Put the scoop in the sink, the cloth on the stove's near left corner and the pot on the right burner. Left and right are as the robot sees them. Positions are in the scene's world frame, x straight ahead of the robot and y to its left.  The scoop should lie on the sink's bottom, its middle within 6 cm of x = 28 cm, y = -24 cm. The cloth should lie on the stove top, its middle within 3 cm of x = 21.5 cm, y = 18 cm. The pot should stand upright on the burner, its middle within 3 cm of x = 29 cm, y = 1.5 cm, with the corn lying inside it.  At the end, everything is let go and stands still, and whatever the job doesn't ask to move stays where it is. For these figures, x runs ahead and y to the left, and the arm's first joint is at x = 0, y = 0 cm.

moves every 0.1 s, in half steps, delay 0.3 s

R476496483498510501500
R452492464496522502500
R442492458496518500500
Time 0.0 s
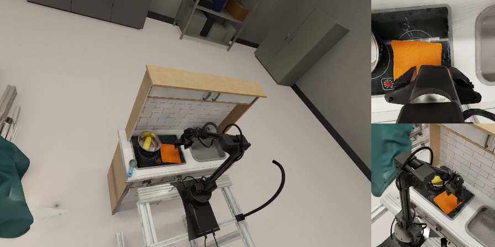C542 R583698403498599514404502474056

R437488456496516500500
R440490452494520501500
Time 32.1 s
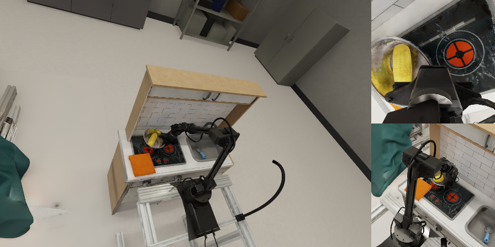C542 R563701404480598505403480514007

R551498507
R548498507
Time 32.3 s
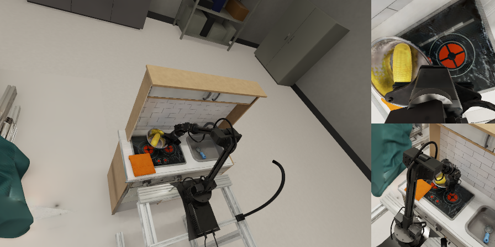C542 R567701405481598505403481512007

R549498504
R533496503
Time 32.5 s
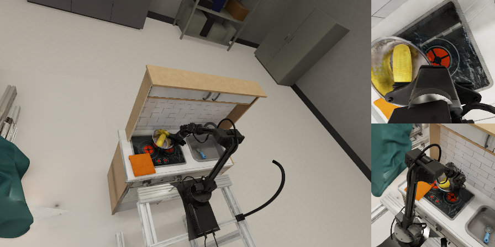C542 R573701406482598505403481513007

R521506498
R515514499
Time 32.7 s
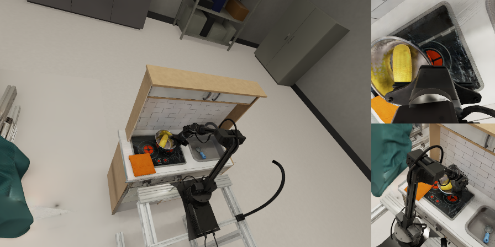C542 R578702407482598505402482512007

R517516498
R514514502
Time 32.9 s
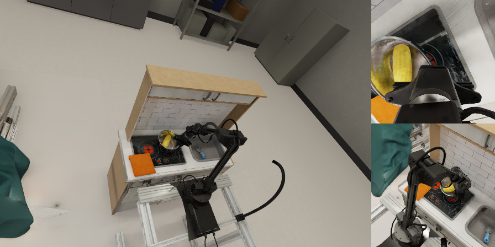C542 R581702407482598505403482513007

R513514500
R513514500
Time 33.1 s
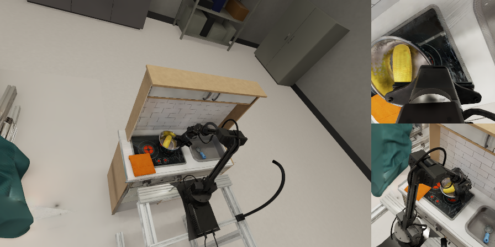C542 R582702407482598505403481512007

R513514500
R513512500
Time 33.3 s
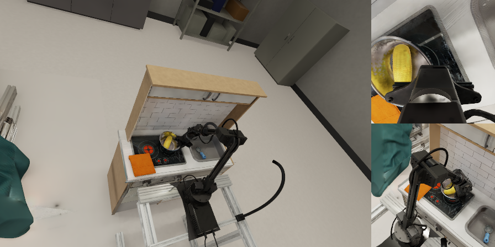C542 R583704408482598505403481512007

R509508500
R505504497
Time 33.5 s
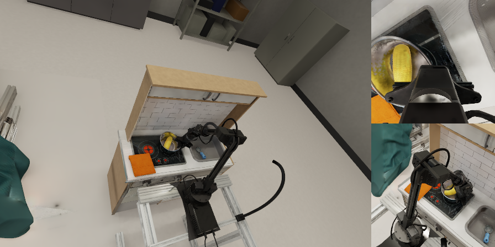C542 R584705408482598505403481512007

R504502498
R504502498
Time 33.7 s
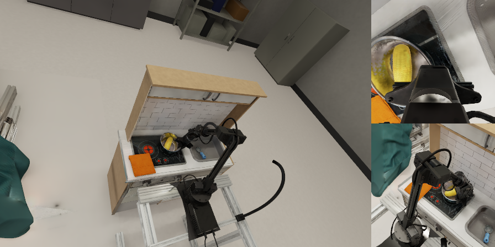C542 R585706408482598505403481512007

hold
R504500498
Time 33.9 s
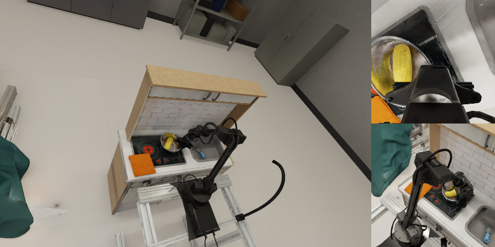C542 R585706408482598505403481512007

hold
hold
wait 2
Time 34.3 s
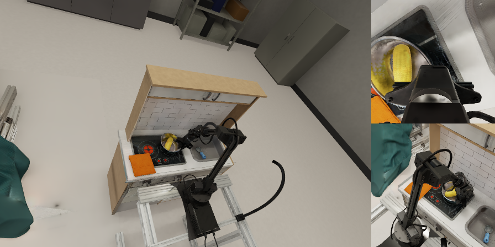C542 R585706408482598505403481513007

R500500500500500500522
R501500502500500500522
R500500500500500500515
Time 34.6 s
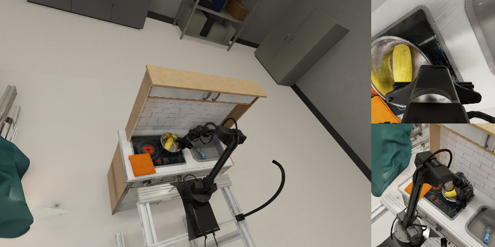C542 R585706408482598505403481513007

hold
hold
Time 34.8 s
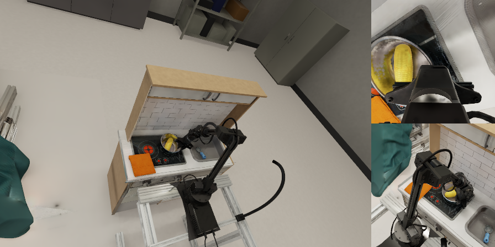C542 R585706408482598505403481513019

hold
hold
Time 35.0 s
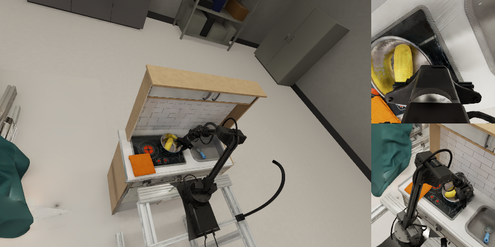C542 R585706408481598505403481513027

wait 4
R506474499
R511448499
R517418498
R521398501
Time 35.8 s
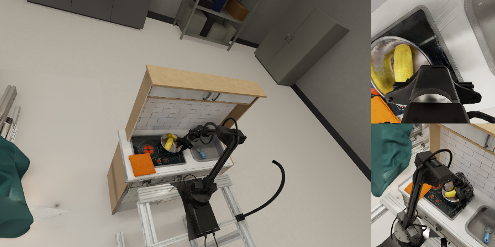C542 R585706408481598504403481513027

R514434502
R505474509
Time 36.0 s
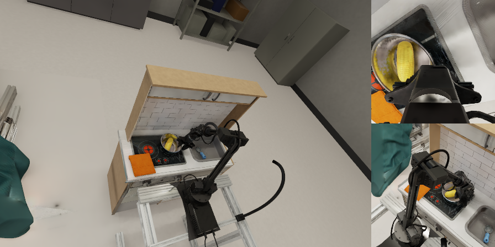C542 R586701406481598502403481513027

R502494504
R503496501
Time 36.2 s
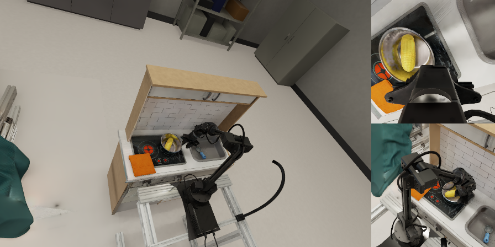C542 R588692405480598502403480513027

R503496501
hold
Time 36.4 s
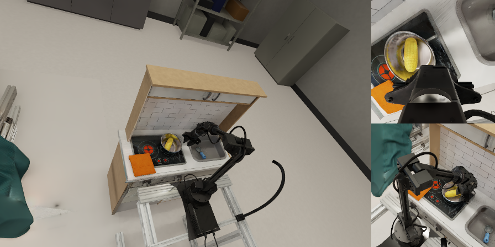C542 R588690406480598504403480513027

hold
hold
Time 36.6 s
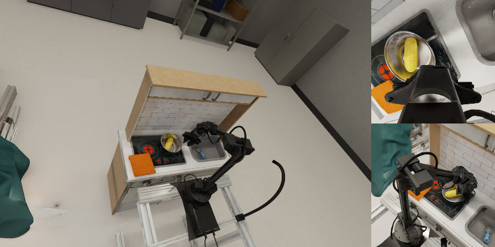C542 R588690406480598504403480513027

hold
hold
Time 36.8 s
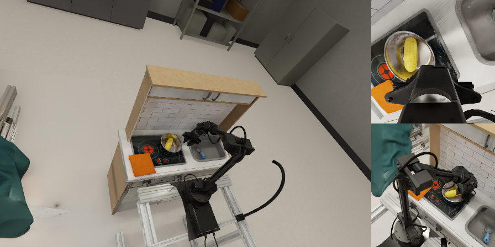C542 R588690406481598504403480513027

hold
hold
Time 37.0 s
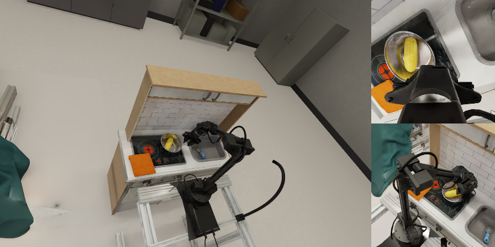C542 R588690406481598504403480513027

hold
hold
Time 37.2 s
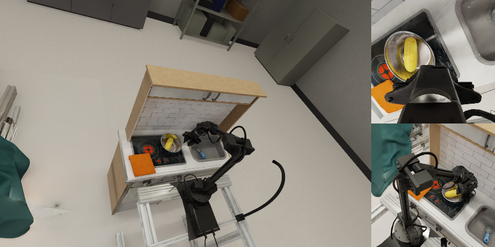C542 R589690406481598504403480513027

hold
hold
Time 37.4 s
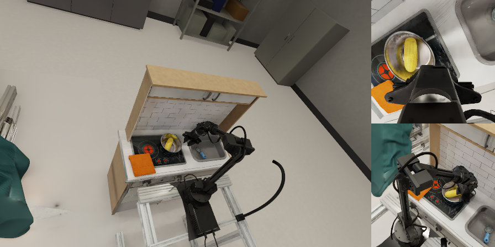C542 R589690406481598504403480513027

hold
hold
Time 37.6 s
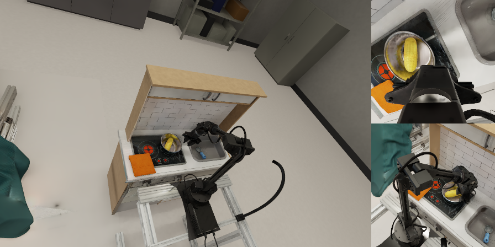C542 R589690406481598504403480513027

hold
hold
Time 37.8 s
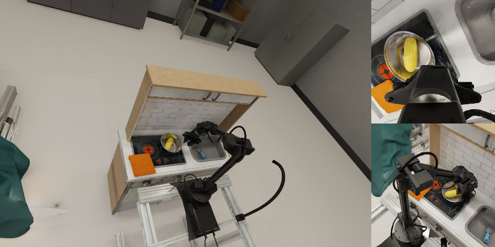C542 R589690406481598504403480513027

done
